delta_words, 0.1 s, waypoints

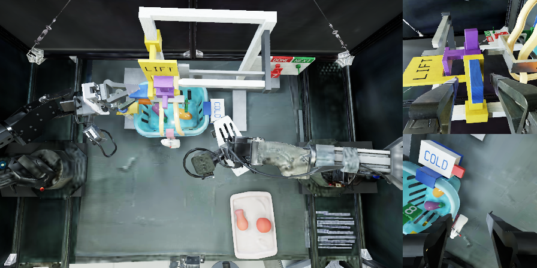R 78 685 74, -27 94 19, 40 29 -87, 44. L -147 593 187, 99 0 15, 0 100 3, 42. Camera 899, 3 99 14, 100 -3 0

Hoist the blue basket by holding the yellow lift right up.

R left 32 up 45 near 10 tipaway 24 ccw 2 tipright 1 close 1 L right 1 away 2 ccw 1 tipright 1 close 42
